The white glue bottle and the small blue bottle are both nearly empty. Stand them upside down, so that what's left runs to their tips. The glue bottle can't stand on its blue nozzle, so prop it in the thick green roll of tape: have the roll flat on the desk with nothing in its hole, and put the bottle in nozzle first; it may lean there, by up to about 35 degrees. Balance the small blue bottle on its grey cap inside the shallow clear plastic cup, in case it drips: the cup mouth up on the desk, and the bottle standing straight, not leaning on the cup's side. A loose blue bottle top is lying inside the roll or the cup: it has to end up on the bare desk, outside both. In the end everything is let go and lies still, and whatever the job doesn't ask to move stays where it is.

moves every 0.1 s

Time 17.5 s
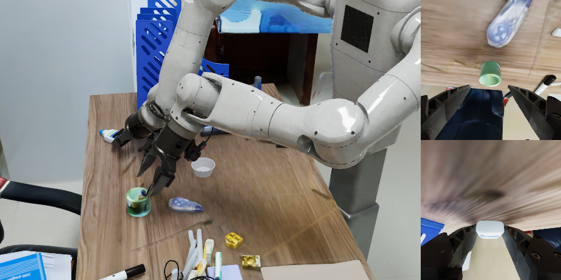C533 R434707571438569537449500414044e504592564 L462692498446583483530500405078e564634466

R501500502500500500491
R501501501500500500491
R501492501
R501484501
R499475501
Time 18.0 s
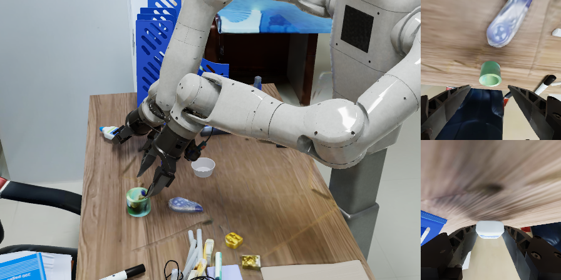C533 R434704571438569536450500414044e504589564 L462692498446583483530500405078e564634466

R499471502
R499481502
R500492502
R501500502
hold
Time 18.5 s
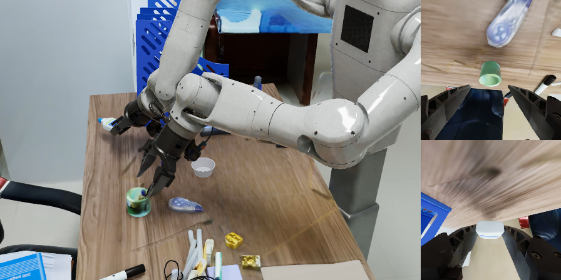C533 R434697571437569536450500414044e505583565 L462692498446583483530500405078e564634466

hold
R501500502
R501500502
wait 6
R502498495497502499490 L504499501501502500500
R503495489494504499490 L507497501501504500500
R505490477489507498490 L512494503503507501500
R508487470486509497490 L516492506505509501500
R507484466485509498490 L518492506505509501500
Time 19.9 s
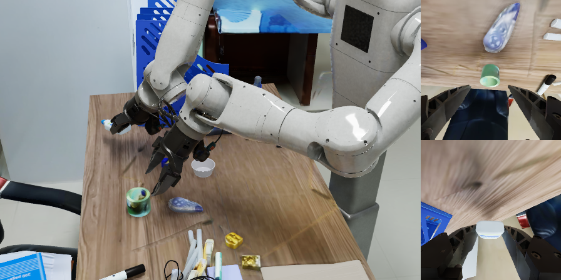C533 R437694565444576533441491420044e506579568 L466690499445583491521503402078e568634460

R508485466484510498490 L518491507504509502500
R509486466484510497490 L519491508505510502500
R508486466484509497490 L520492507505510501500
R508486466484509497490 L520492506504510501500
R508486466483510497490 L520491507505510502500
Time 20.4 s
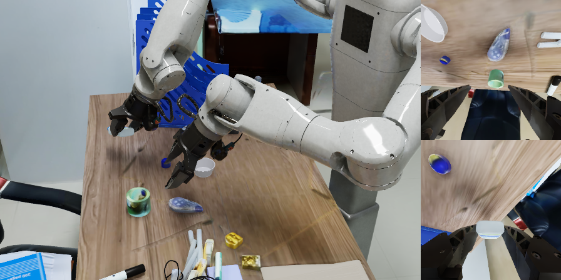C533 R443687547454587519426474438044e506573575 L477686502442581508503512401078e578633449

R508486466483510497490 L520491507505510502500
R507487466484510497490 L520492507504510502500
R507487466484510497490 L520492507504509502500
R507487466483510497490 L520492507505509502500
R507487467483510497490 L520492507505510502500
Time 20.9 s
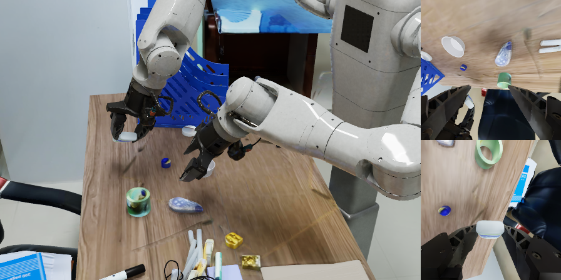C533 R447681532463593501414466462044e506573582 L487682505442578525485520403078e588632441

R508487467484510497490 L520492506505510502500
R508488468484509496490 L520492506505509502500
R508490469484509496490 L520493506504509501500
R507491472484510496490 L519493506504509501500e514488489
R508491472484510496490 L518492506504509502500e514487489
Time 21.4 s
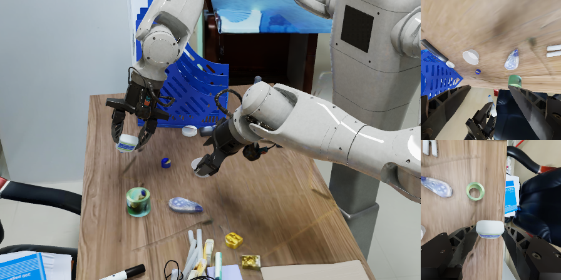C533 R451676517468593481407465489044e505576588 L496678508445573540469527409078e596629435

R508492474484510495490 L517493504504509502500
R508493475484510495490 L517494505504509502500
R507494477484510495490 L515494503504508502500
R508496478484510495490 L515494504504508502500
R506498481485510495490 L513495503504508502500
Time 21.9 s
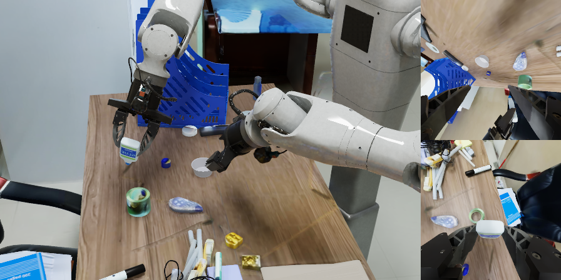C533 R455673506470587461405474515044e503581594 L504675511450568554454532417078e603625432

R506499482485510495490 L512495504504509502500e507489494
R505501484485511495490 L510496503504508502500e505489495
R506504487486510495490 L508497500503507502500
R504504493491506497490e500502503 L505499499502504501500
R504505495492505497490e500500500 L503499499502503501500
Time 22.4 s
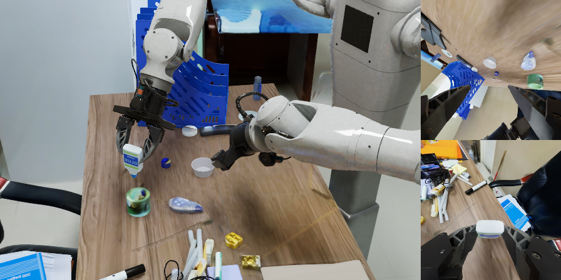C533 R457673499470579447407488535044e503587599 L509673512455563563443535425078e606622430

R501504495493506498490 L504498501502504501500
R502505495493505497490 L503499500502504501500
R503505495494504497490 L502499500501504501500
R502504496494505498490 L502500499501503501500
R502504496493505498490e500499499 L502499500502503501500
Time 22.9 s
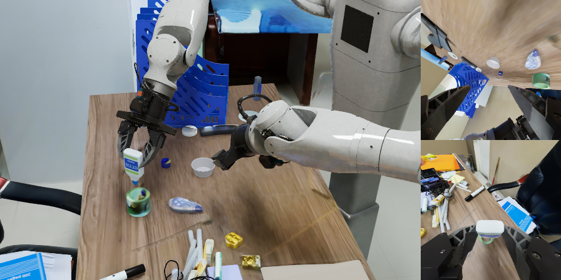C533 R458675497468574441410496544044e502589600 L510672512459560568438536430078e607622430

R502505496493505497490e500497497 L502499500502503501500
R501504499497502499490
hold
hold
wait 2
R501512498
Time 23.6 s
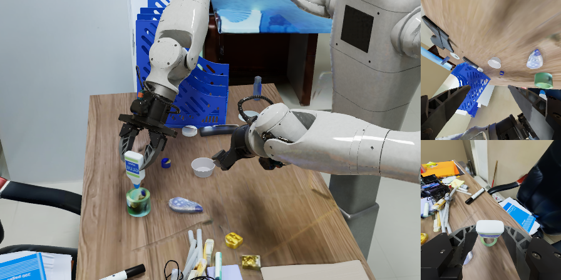C533 R458677497467572438412500547044e502588599 L511672512459559570436536432078e607621430

R501524496
R501529499
R500526501e497502483
R500520501e498498483
R500516501
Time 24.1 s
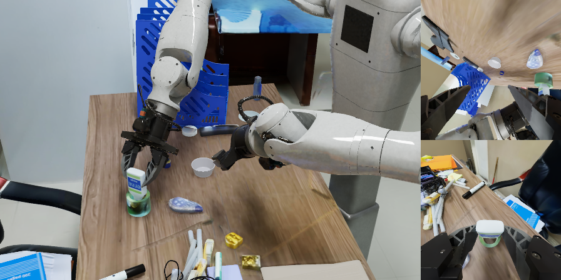C533 R459688496467572438411500547044e501591592 L511672512459559570436536432078e607621430

R499509500
R501506500
R501503500500500499526e500492490
R501503500500500499526e500490488
R499500501501500501518
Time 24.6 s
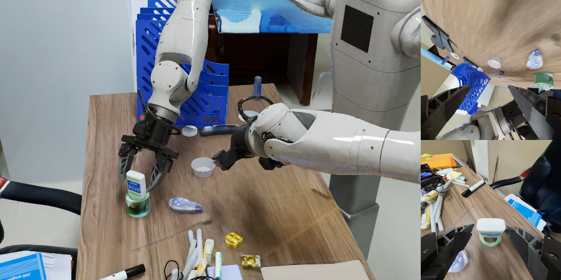C533 R459690496468572438412500547068e501589589 L511672512459559570436536432078e607621430

R498497500
R502490504
R505484508
R505474513e507477515
R506468515e510474519
